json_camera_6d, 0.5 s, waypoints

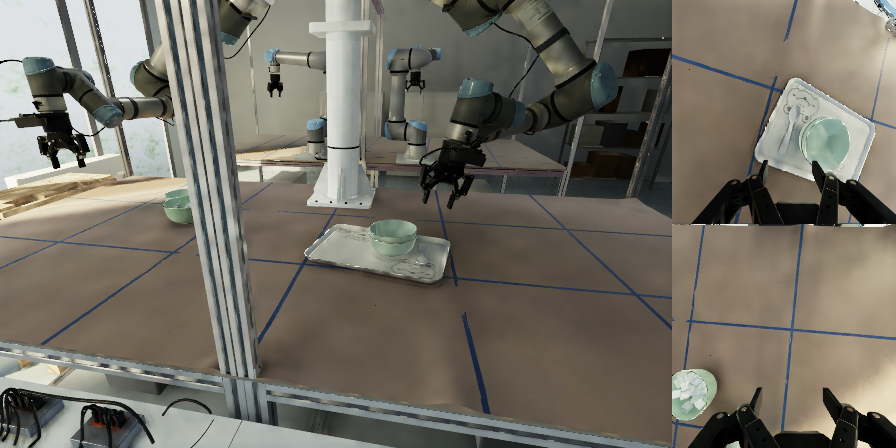R -857 -180 1126, 6 94 32, -99 2 12, 88. L 280 -56 968, -22 91 35, -97 -18 -14, 70. Camera 458, 0 -93 -37
{"right": {"position": [-0.857, -0.180, 1.126], "rotation": [-0.107, 0.327, -0.939, -0.993, 0.021, 0.120], "gripper": 0.088}, "left": {"position": [0.280, -0.056, 0.968], "rotation": [0.062, 0.366, -0.928, -0.974, -0.182, -0.137], "gripper": 0.070}}

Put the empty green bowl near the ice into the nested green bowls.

{"right": {"position": [-0.857, -0.180, 1.126], "rotation": [-0.107, 0.327, -0.939, -0.993, 0.021, 0.120], "gripper": 0.088}, "left": {"position": [0.364, -0.120, 0.948], "rotation": [0.062, 0.366, -0.928, -0.974, -0.182, -0.137], "gripper": 0.088}}
